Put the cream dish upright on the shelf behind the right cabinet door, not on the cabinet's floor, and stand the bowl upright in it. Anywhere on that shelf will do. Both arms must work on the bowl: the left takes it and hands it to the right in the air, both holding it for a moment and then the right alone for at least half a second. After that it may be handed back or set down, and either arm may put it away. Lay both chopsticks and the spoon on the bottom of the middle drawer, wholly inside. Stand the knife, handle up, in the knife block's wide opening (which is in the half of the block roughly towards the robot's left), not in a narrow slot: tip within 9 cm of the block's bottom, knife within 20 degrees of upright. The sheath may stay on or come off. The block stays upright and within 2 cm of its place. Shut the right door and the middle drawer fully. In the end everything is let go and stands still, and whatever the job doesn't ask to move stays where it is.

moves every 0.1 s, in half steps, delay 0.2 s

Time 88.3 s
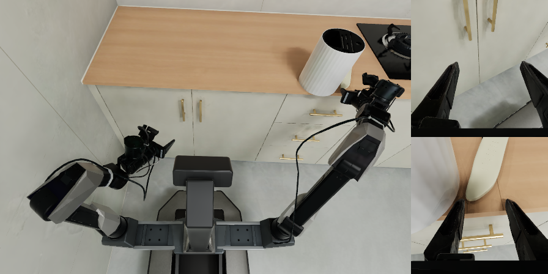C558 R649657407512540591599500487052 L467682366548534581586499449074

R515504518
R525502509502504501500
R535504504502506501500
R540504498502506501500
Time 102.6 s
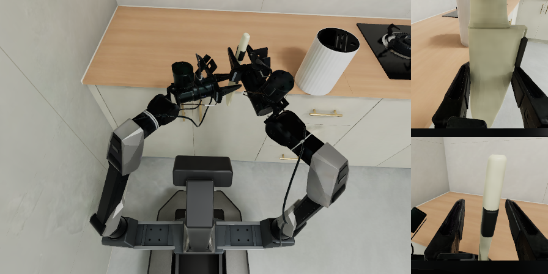C558 R526595385467475591594501535051 L531623382594501534534499406045

R499504502498500499463
R497502501500498500481
R497502501500498500484
R498502499500500500484
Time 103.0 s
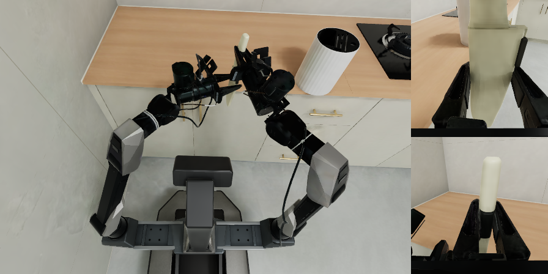C558 R527595385467475591594502534017 L531623382594501534534499406045

R498502499500500500484
hold
hold
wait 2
L500500500500500500525
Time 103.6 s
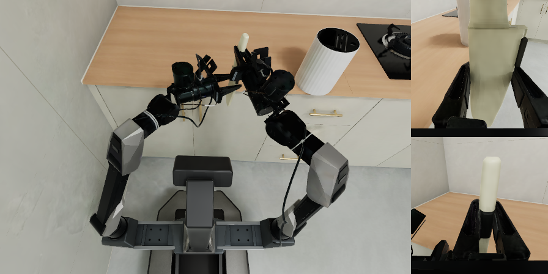C558 R527595385467474591594502534016 L531623382594501534534499406045

L500500500500500500525
L500500500500500500521
R501492498 L501506503
R502490497 L502508504
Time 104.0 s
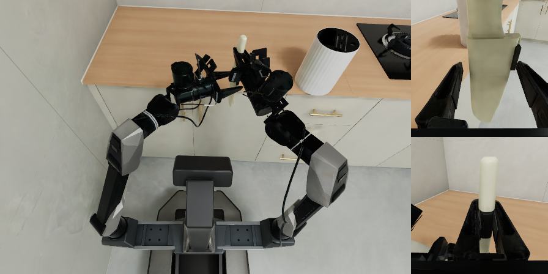C558 R526597386467476591594501534016 L531622381594500534534499406067

R502490497 L503506502
R504492498
R504494498 L488502498
R501496498 L473500491
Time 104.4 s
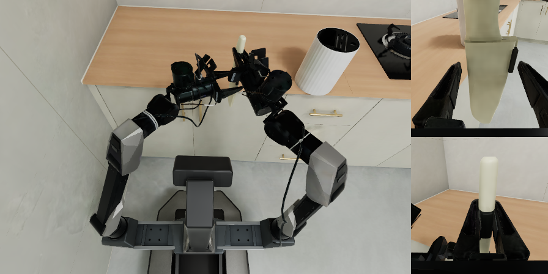C558 R526597386467476591594501534016 L531623382594500534534499406068

R517496503 L454500483
R532496509 L439496482
R554486515503504502490 L431498479
R565480519507508504490 L429500478
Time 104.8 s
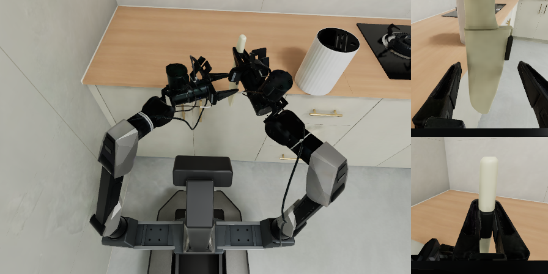C558 R528596387466475591594501535016 L524623379594500533533499406068

R577460518513512505490 L437502481
R582444517520516509490 L447502484
R590428512525520512490 L471502490
R590422512528520511490 L488502498
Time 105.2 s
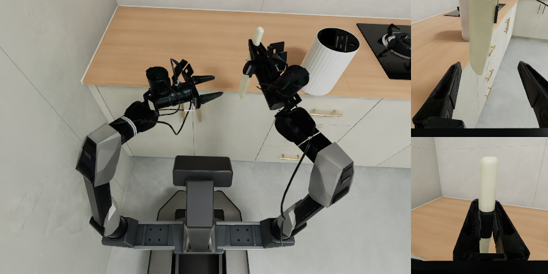C558 R539590390472469591595501530016 L514623375594500533533500406068

R592424513531522511490
R595426515533524512490 L499504502
R597432516532524509490 L499504502
R597436516533526507490
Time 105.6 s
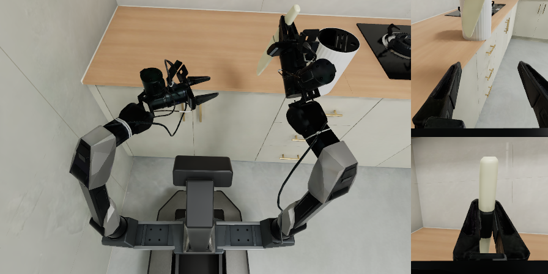C558 R557574390488448585598505517016 L511622374594500533533500406068

R601442513533526507490
R600450515532526504490
R599464517525530500490
R597476520518532496490
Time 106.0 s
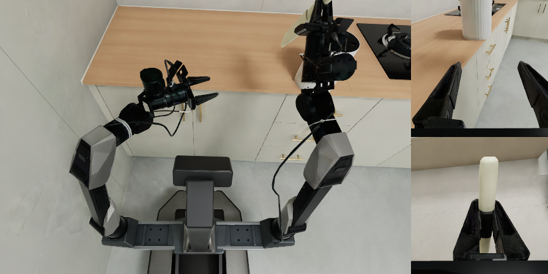C558 R579558390506427568600509500016 L511622374594500533533499406069

R591492526508532493490
R588502527500534491490
R571510529493530492490
R559512526491526492490
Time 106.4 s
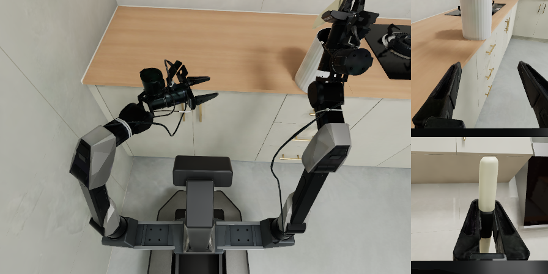C558 R594554392516421559598507482016 L511623374594500534534499406069

R533510519493514496490
R515508513
R504506509
R502504505
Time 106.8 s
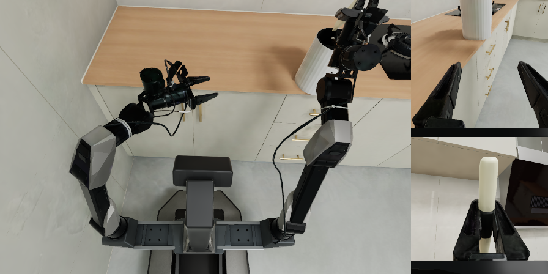C558 R603555395521422559595502469016 L511622374594500534534499406069

R502504505
R502504505
R502504505
R502504504
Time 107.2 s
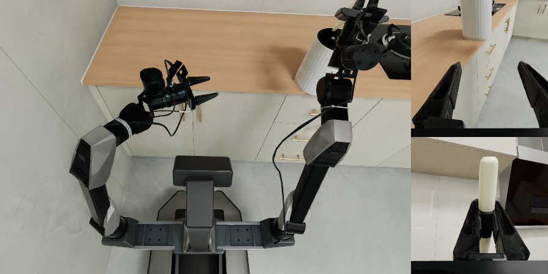C558 R603555396521422559595502469016 L511622374594500534534499406069

hold
hold
hold
hold
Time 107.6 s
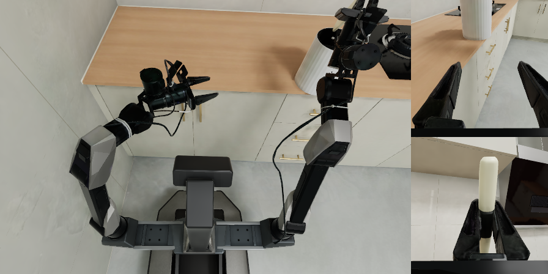C558 R604555396521422559595502468016 L511622374594500534534499406069

R501506507497500501490
R504512514495502502490
R506524526488502505490
R509534537483504506490
R509542544481504505490
R509546549480502507490
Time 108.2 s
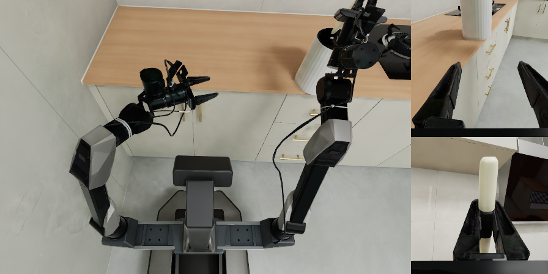C558 R605558399524426562594502467016 L511622374594500534534499406069

R510550552480502507490
R509550549480502507490
R510552547480502507490
R510554547479502509490
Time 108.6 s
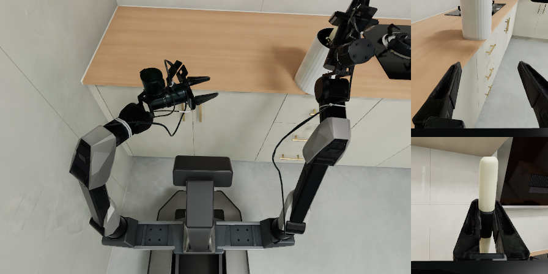C558 R607566407528435571593502464016 L511623374594500534534499406069

R509554544480502507490
R509554544482502508490
R511556541482504508490
R512556539482504508490
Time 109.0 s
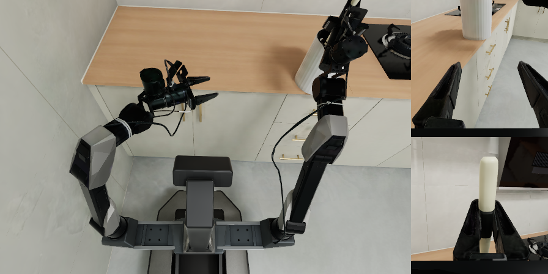C558 R609576415533447578593501462016 L511623374594500534534499406069

R508556534482508508490
R506558533482510508490
R500554528482512508490
R495552525481512505490
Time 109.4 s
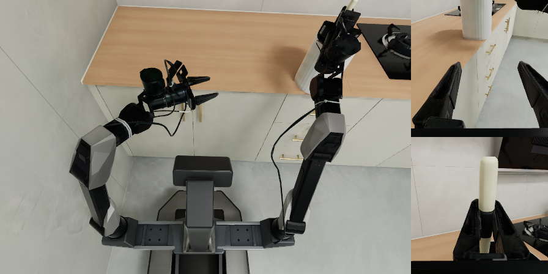C558 R613585421540458581590502457016 L511623374594500534534499406069

R491544520484508505490
R495534513486504504490
R495518509492502502490
R495508504
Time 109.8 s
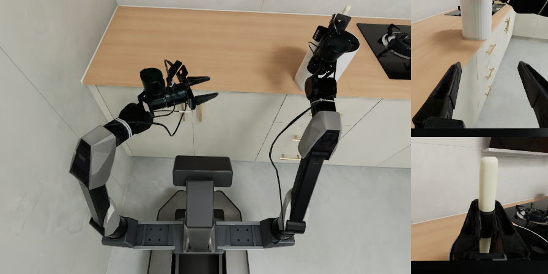C558 R614595425548469582586501450016 L511623374594500534534499406069

R492502502
R493500501
R493498501500498500519
R494496499500498500519
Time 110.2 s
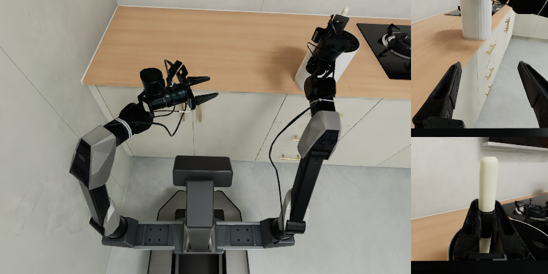C558 R614596426549471582586500449016 L511623374594500534534499406069

R496500500500498500515
hold
R498504503
R498506503
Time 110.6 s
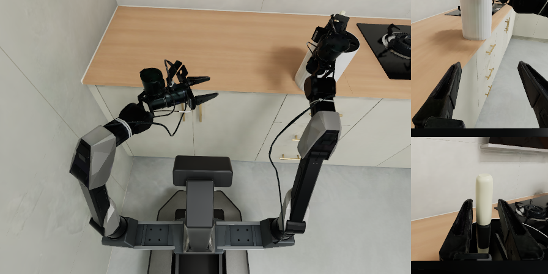C558 R613595425549470582586501449033 L511623374594500534534499406069

R498504503
R501504503
hold
R498502496
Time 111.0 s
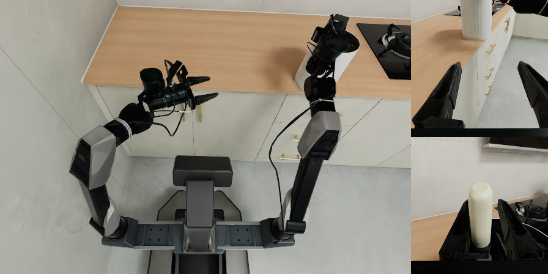C558 R613595425549470582586500449033 L511623374594500534534499406069

R494500490
R489498480
R486492472
R480490459
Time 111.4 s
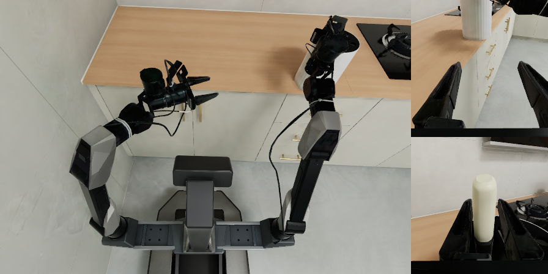C558 R612597425548471583586500450033 L511623374594500534534499406069

R475492451
R467492440
R464490429
R464488429
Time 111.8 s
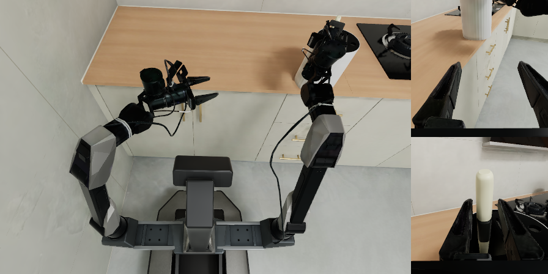C558 R608597419548472583586500450033 L511623374594500534534499406069

R467486433
R481488457
R493492480
R501496494
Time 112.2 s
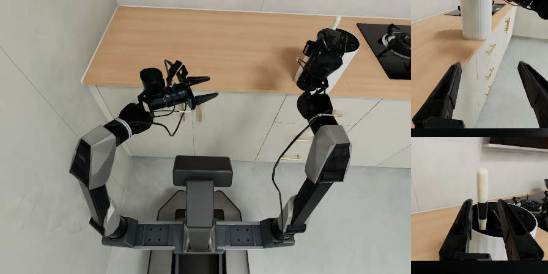C558 R602596408548471583586500450033 L511623374594500534534499406069

hold
hold
hold
hold
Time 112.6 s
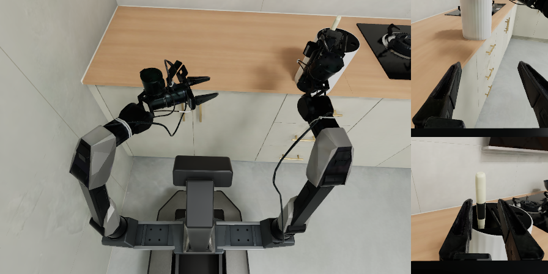C558 R602595406548470582586501450033 L511623374594500534533499406069

hold
hold
hold
hold
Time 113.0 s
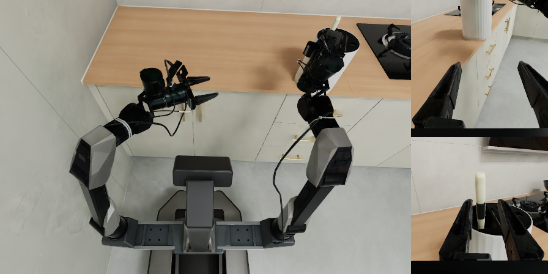C558 R602595406548470582586501450033 L511623374594500534533499406069

hold
hold
hold
hold
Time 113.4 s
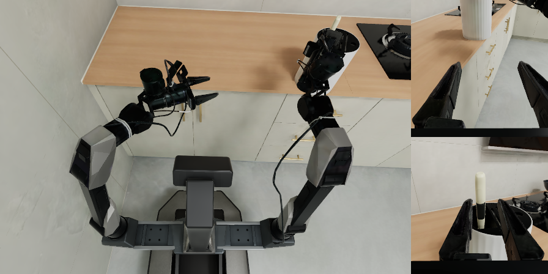C558 R602595406548470582586501450033 L511623374594500534533499406069

hold
hold
hold
hold
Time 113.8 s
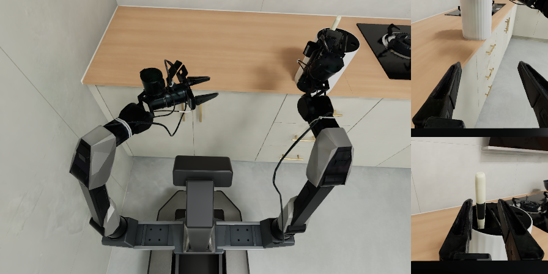C558 R602595406548470582586501450033 L511623374594500533533499406069

done
